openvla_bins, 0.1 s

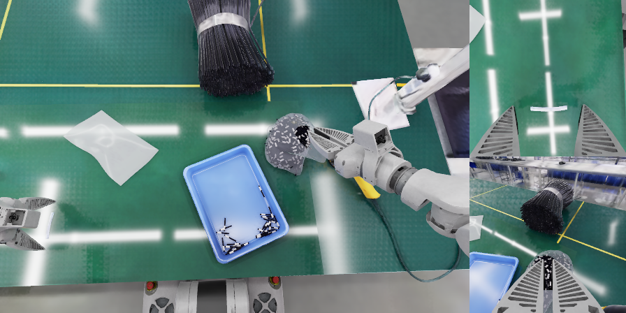R 211 -59 700, -44 -42 80, 85 -49 21, 13. L -539 193 760, 2 32 95, -2 95 -32, 119. Camera 834, 5 -32 -95

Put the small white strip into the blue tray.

135 136 122 125 130 132 30 128 128 128 128 128 128 255
